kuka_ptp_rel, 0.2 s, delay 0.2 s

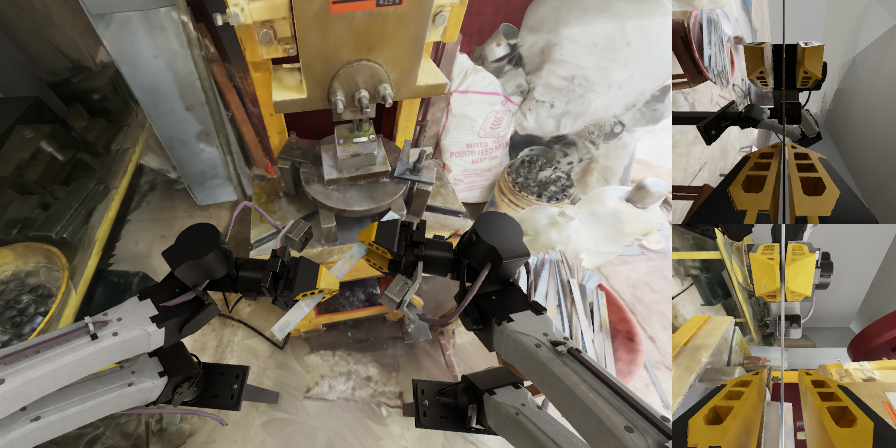R joints 16 56 22 32 -64 -91, 205 -59 959, 17 99 0, 1 0 100, 30. L joints -41 55 23 31 52 -90, 130 -11 961, -4 -100 -1, 1 -2 100, 3. Camera -26 -48 1353, 56 8 -82, 8 -100 -4

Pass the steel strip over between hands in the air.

R: PTP_REL {A1 -6.44, A2 0.09, A3 2.23, A4 -6.21, A5 -5.12, A6 -1.60}
R: GRIP(70.5)
L: PTP_REL {A1 -0.89, A2 -1.15, A3 -0.76, A4 0.19, A5 -4.42, A6 -0.51}
L: GRIP(0.0)
